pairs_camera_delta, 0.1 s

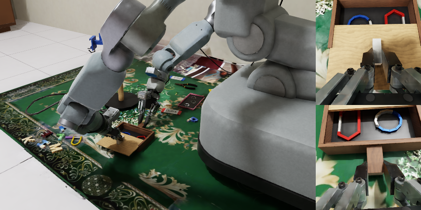R -67 90 1262, -31 94 -12, -87 -23 44, 22. L -141 128 1138, 33 40 86, 87 23 -44, 12. Camera 696, -1 -88 -48

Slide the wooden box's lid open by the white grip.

R: rotation rx=-0.1 ry=+0.0 rz=+0.0 grip=-22 | L: position x=-7 y=+5 z=-9 rotation rx=-0.4 ry=-0.3 rz=+0.1 grip=-12
